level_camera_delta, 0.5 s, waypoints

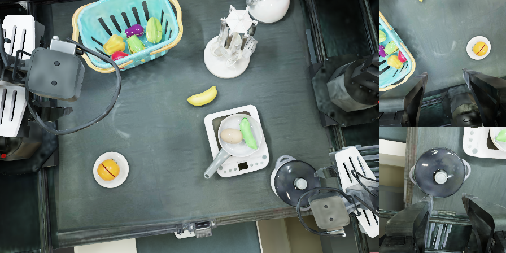R 287 532 -52, -18 98 -2, -33 -4 94, 40. L -200 390 111, 25 97 3, -11 6 -99, 48. Camera 712, 0 99 14, 100 0 0

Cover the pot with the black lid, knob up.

R501491495498497501501 L500500500500500500500
